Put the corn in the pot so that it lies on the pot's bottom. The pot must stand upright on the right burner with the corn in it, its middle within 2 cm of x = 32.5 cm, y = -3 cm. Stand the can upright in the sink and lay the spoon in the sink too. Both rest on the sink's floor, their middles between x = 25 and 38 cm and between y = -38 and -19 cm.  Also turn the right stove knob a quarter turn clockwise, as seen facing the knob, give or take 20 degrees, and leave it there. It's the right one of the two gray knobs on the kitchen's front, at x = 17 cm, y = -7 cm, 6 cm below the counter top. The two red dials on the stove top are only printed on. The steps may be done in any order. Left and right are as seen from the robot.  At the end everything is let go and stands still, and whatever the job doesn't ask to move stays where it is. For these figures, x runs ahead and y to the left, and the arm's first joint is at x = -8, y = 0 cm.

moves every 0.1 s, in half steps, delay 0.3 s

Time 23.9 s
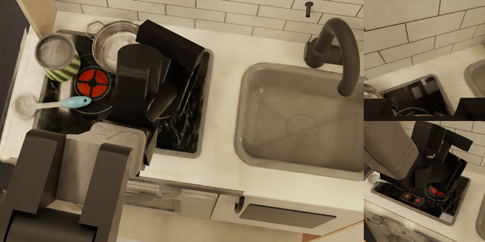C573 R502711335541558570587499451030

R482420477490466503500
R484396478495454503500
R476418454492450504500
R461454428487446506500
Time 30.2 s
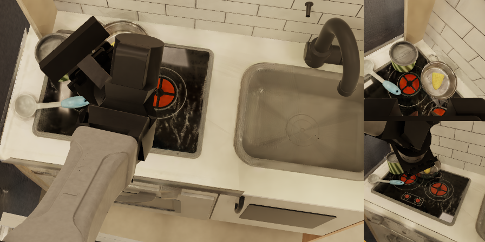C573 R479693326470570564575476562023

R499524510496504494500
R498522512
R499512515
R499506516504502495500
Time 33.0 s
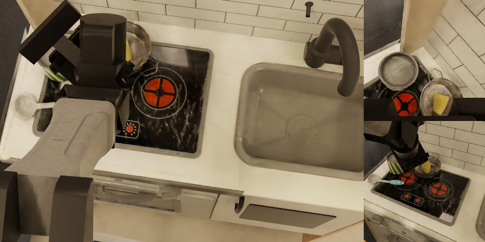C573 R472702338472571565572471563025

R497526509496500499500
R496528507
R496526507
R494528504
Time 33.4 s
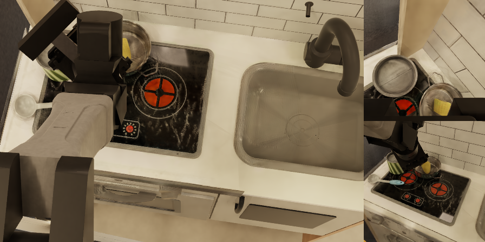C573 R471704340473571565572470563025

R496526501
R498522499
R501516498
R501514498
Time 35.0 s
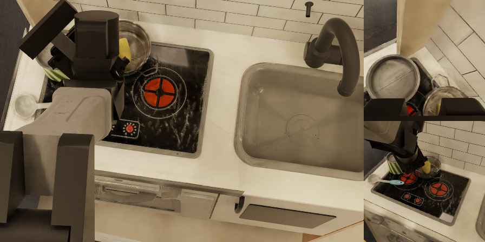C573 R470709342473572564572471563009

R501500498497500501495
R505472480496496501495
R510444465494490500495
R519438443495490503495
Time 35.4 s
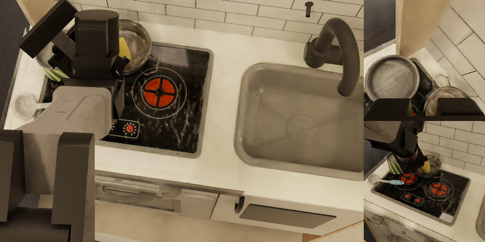C573 R470709342473572564572471563006

R533436429499488502495
R538448420503488503495
R521478427497488501495
R524502434502488501495
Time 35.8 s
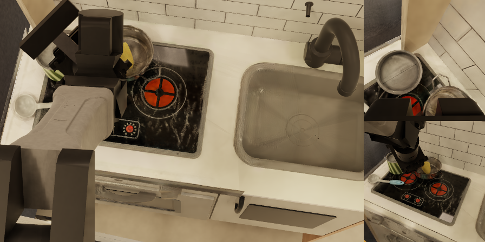C573 R471706338472575560572475565006

R530508449509490499495
R537506453513490498495
R532488479518492496495
R516486503520492496495
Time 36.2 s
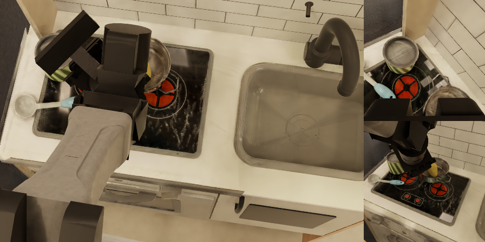C573 R479701329471575560572475565006

R502488513520492496495
R500498513518494498495
R497506508513494498495
R498510506510494497495
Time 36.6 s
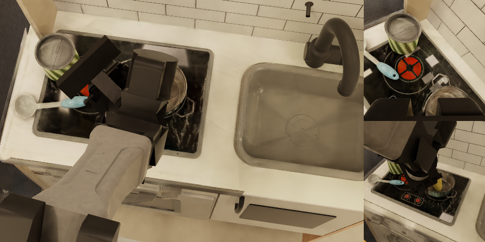C573 R485705323472575560573476564006

R497516501507496498495
R499520497504496499495
R499522496
R499518497
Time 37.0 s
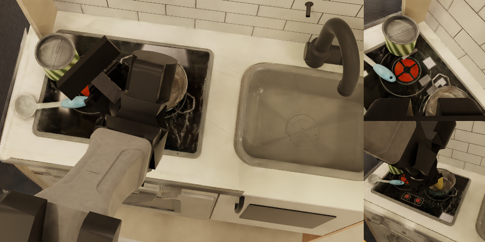C573 R485705324472573562573474563006

R499512497507498498495
R498506499507498498495
R500502500507498498495
R500502500507498498495
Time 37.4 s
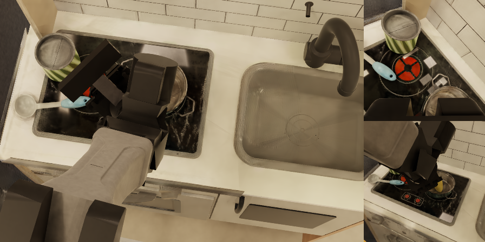C573 R485708324472574561573474564006

R499502497504496499495
hold
R499502497
hold
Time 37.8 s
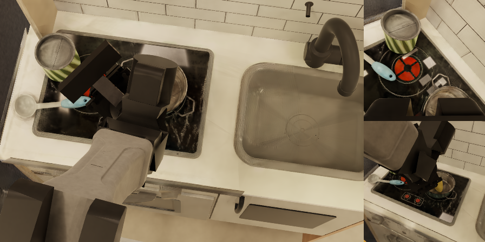C573 R485708324472573562573474563006

hold
hold
hold
hold
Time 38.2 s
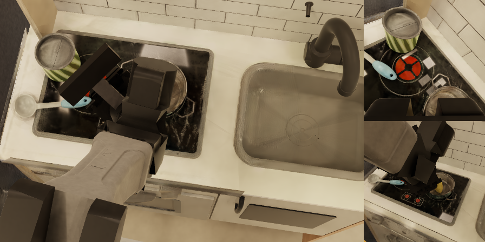C573 R485709324472573562572473564006

hold
hold
hold
R501500498500502500521
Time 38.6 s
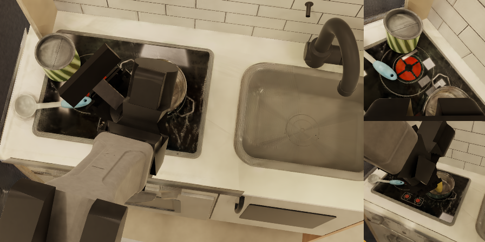C573 R485709324471573563572473564006

R501500498500502500521
R501500498500502500519
hold
R499502496
hold
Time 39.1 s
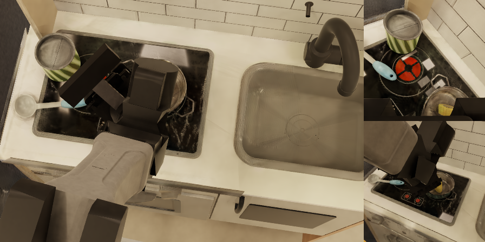C573 R485709324472572563571472564027

R499464491499498504500
R497428484500496506500
R486390480505494523500
R475366485511492537500
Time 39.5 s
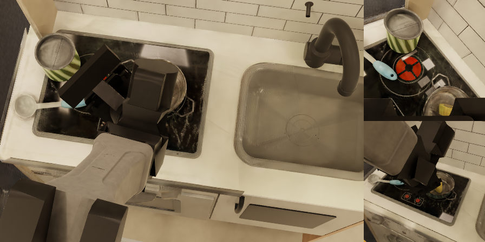C573 R485709324471572563571472564027

R448388499511490544540
R421422503508490545540
R401448505504490546535
R419466502500492536513
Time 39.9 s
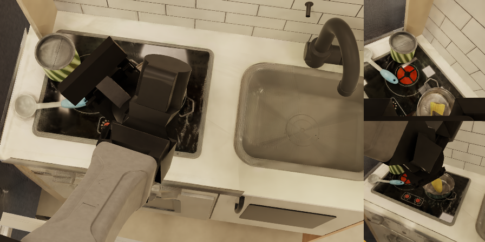C573 R485693323466565568573474563033

R431492517505494535500
R440516528507496536500
R439530536509496537500
R452526528505496529500
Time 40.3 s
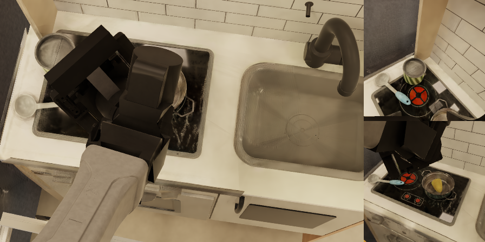C573 R475687324452555568574485565073

R463518530504498520500
R470508532504500512500
R470516532504498508500
R473520525500498506500
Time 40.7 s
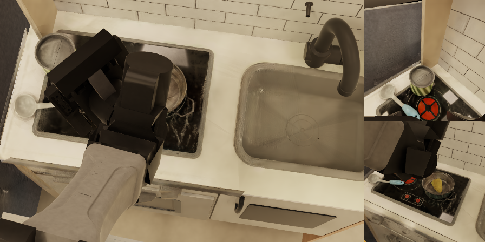C573 R469692327444547568576495565073

R480520521
R483516518499502504500
R485516518
R486516516497502503500
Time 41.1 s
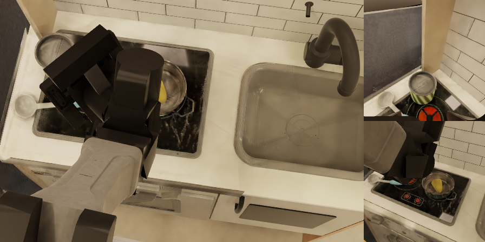C573 R465695330441543568575496566073

R489520515495502503500
R491518514496504501500
R493512515
R495506515
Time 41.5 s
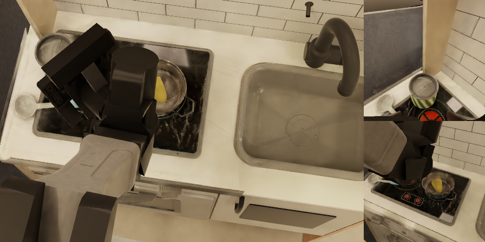C573 R463697332440542568574497567073

R498506512
R499508510
R499508510
R499510510
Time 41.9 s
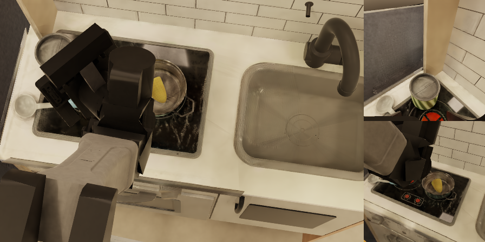C573 R462698332440542568574498567073

R499506508
R501500509
R503494510
R501494509
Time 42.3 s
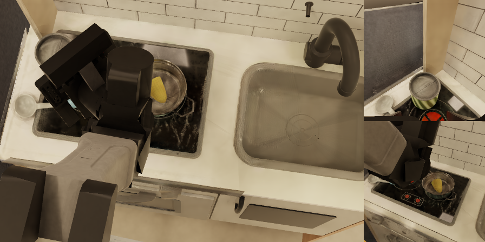C573 R462699332441543568575499566073

R501496504
hold
hold
hold
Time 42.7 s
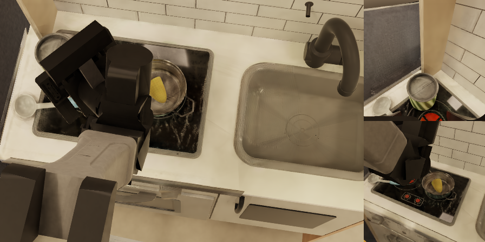C573 R462699333442543569576499565073

R486510516
R474516533502502501500
R477514530
R479510531
R485506533504504501500
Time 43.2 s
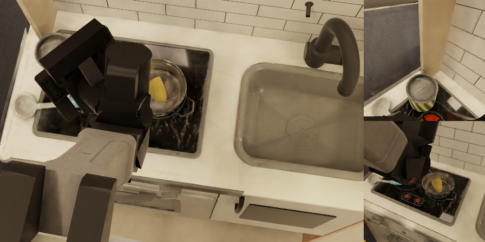C573 R461699335441544568575499566073

R484506535
R485504525
R490504518
R492504516
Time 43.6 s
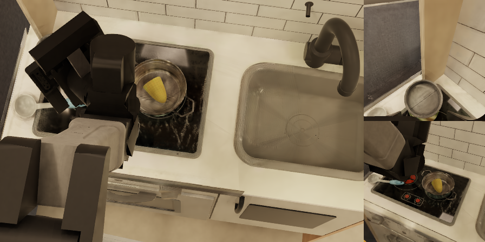C573 R457703339441544568575499566073

R490506516500500500500
R489508513
R489506513
R490508511
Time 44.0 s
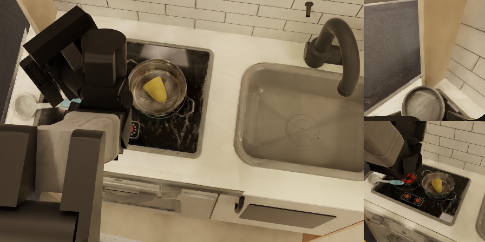C573 R454704342441543568576499566073

R491508508
R496504507
hold
R501498504
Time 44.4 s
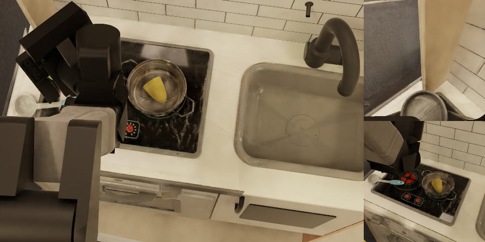C573 R452705344441544568575500566073

R501498503
hold
hold
hold
